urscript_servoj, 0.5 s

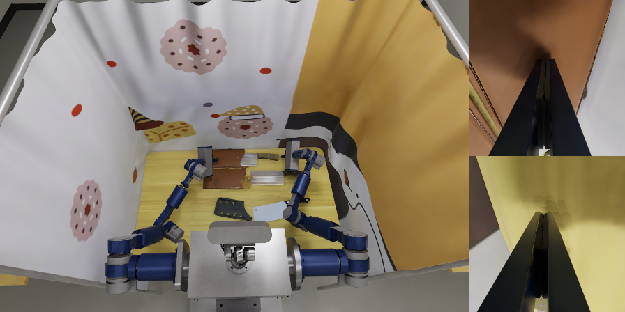R joints -62 109 122 -82 -12 78 66, 610 -283 29, 43 13 -89, -90 9 -42, 0. L joints -112 -106 119 -76 0 65 -117, 604 99 25, 50 -35 -79, 84 1 54, 0. Camera -112 21 1369, 48 -2 -88, -3 -100 1
servoj([-1.0744, 1.9036, 2.1269, -1.4242, -0.2049, 1.3589, 1.1530]) # right
rq_move(255) # right
servoj([-1.9523, -1.8426, 2.0843, -1.3346, 0.0086, 1.1373, -2.0385]) # left
rq_move(255) # left

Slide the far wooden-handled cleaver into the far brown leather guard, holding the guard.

servoj([-1.0746, 1.9332, 2.1033, -1.3819, -0.2371, 1.3114, 1.1919]) # right
